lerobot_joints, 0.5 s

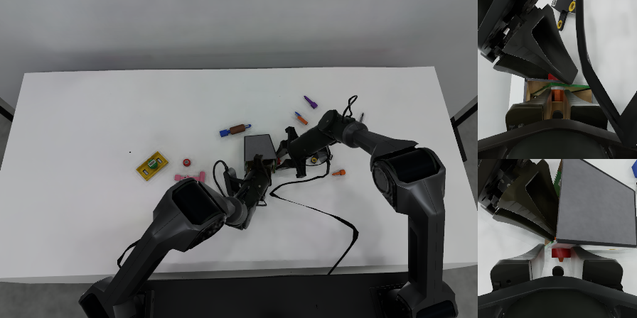R joints 10 137 -83 45 47 64, 383 -64 41, -6 54 -84, 99 16 2, 30. L joints -51 142 -61 -28 -49 -98, 375 -31 42, 77 -40 -49, -56 -6 -83, 14. Camera 20 38 954, 38 2 -93, -1 -100 -2
{"right_j1.pos": 10.2, "right_j2.pos": 137.3, "right_j3.pos": -83.2, "right_j4.pos": 45.2, "right_j5.pos": 46.7, "right_j6.pos": 63.9, "right_grip.pos": 30, "left_j1.pos": -51.4, "left_j2.pos": 141.6, "left_j3.pos": -61.1, "left_j4.pos": -28.3, "left_j5.pos": -49.2, "left_j6.pos": -98.4, "left_grip.pos": 14}

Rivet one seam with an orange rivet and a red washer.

{"right_j1.pos": 5.7, "right_j2.pos": 132.9, "right_j3.pos": -80.5, "right_j4.pos": 40.2, "right_j5.pos": 48.2, "right_j6.pos": 64.0, "right_grip.pos": 29, "left_j1.pos": -51.3, "left_j2.pos": 141.6, "left_j3.pos": -61.2, "left_j4.pos": -28.3, "left_j5.pos": -48.9, "left_j6.pos": -98.3, "left_grip.pos": 29}
